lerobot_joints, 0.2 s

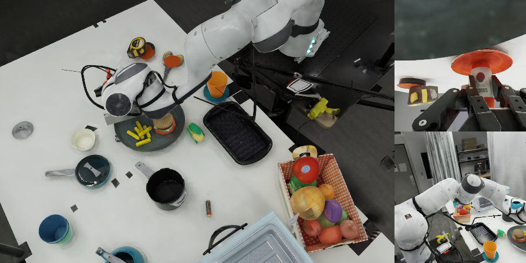R joints 13 74 -45 -72 -6 123 111, 624 -365 44, -32 -70 -64, 91 -41 0, 29. Camera 957 402 1023, -36 -35 -86, -70 71 0
{"j1.pos": 13.0, "j2.pos": 73.5, "j3.pos": -44.7, "j4.pos": -72.2, "j5.pos": -6.4, "j6.pos": 123.3, "j7.pos": 110.6, "grip.pos": 33}

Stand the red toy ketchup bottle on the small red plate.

{"j1.pos": 13.1, "j2.pos": 73.4, "j3.pos": -44.7, "j4.pos": -72.6, "j5.pos": -6.3, "j6.pos": 123.4, "j7.pos": 110.7, "grip.pos": 8}
